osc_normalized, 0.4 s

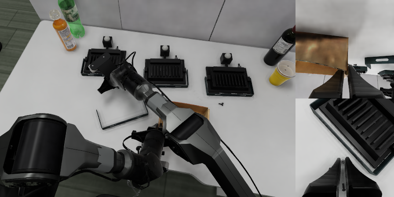R 408 198 23, 37 44 -82, 83 -56 7, 6. L 241 -20 50, 73 -4 -68, -2 100 -8, 6. Camera 13 -28 705, 45 9 -89, 19 -98 0

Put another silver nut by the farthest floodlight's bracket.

[0.005, 0.001, 0.000, 0.000, 0.000, 0.000, 0.57, 0.000, 0.000, 0.000, 0.000, 0.000, 0.000, 0.93]
